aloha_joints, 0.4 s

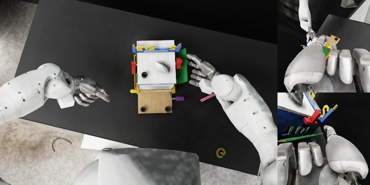R joints 75 -38 -5 65 22 -13 -29, 549 -81 121, 34 93 -12, 7 10 99, 56, tips -53 -63 200, -51 -131 201, -24 -78 96, -5 -82 91, 16 -87 80. L joints 61 -64 1 91 -7 24 -30, 319 186 151, -33 -93 -18, 13 14 -98, 26, tips -45 77 196, -44 111 196, -25 77 99, -5 79 94, 14 83 85. Camera 245 48 1012, 15 4 -99, 24 -97 0
[1.058, -1.118, 0.025, 1.581, -0.124, 0.415, -0.522, 0.28, -0.045, 0.077, 0.196, -0.044, 0.111, 0.196, -0.025, 0.077, 0.099, -0.005, 0.079, 0.094, 0.014, 0.083, 0.085, 1.313, -0.664, -0.095, 1.137, 0.379, -0.224, -0.515, 0.61, -0.053, -0.063, 0.200, -0.051, -0.131, 0.201, -0.024, -0.078, 0.096, -0.005, -0.082, 0.091, 0.016, -0.087, 0.080]

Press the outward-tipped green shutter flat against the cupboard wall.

[1.058, -1.118, 0.025, 1.581, -0.124, 0.415, -0.522, 0.30, -0.045, 0.077, 0.196, -0.044, 0.110, 0.196, -0.025, 0.077, 0.099, -0.005, 0.079, 0.094, 0.014, 0.083, 0.085, 1.358, -0.646, -0.181, 1.141, 0.462, -0.214, -0.472, 0.56, -0.053, -0.065, 0.200, -0.050, -0.130, 0.201, -0.024, -0.078, 0.096, -0.005, -0.082, 0.091, 0.016, -0.087, 0.080]
